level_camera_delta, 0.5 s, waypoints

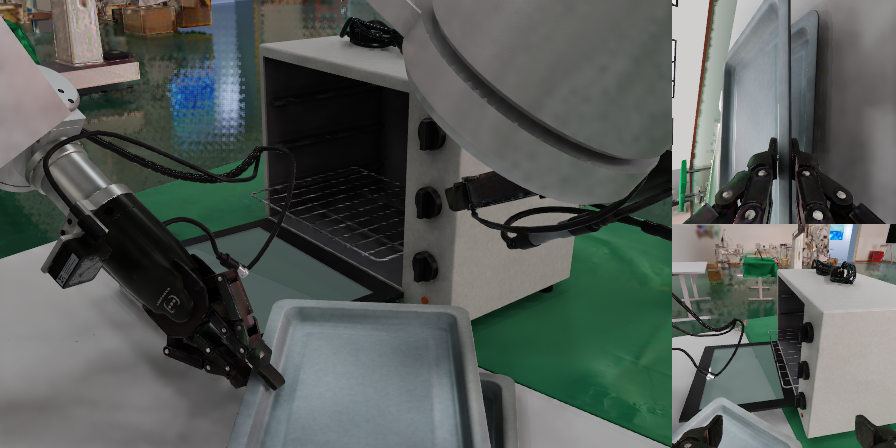R 149 239 656, -41 47 78, 89 0 46, 119. L -68 412 606, 71 54 -45, -57 82 6, 11. Camera 485, 0 38 93, 100 0 0

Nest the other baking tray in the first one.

R500500500 L525513488500506500489
